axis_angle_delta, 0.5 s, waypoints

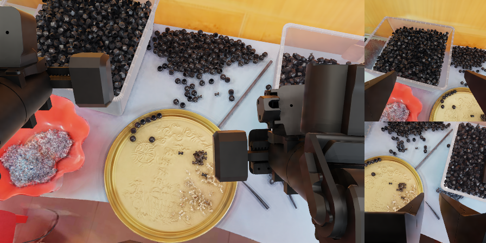R 309 -100 242, 45 9 -89, 24 -97 2, 18. L 342 223 309, 74 15 -65, 19 -98 -1, 86. Camera 166 6 657, 34 7 -94, 20 -98 0

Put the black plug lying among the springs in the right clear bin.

right position: -0.5 0.6 -0.5; rotation: -0.06 0.84 0.54 3.1; gripper: 1.9
left position: -0.1 0.8 0.4; rotation: 0.27 -0.08 0.96 1.5
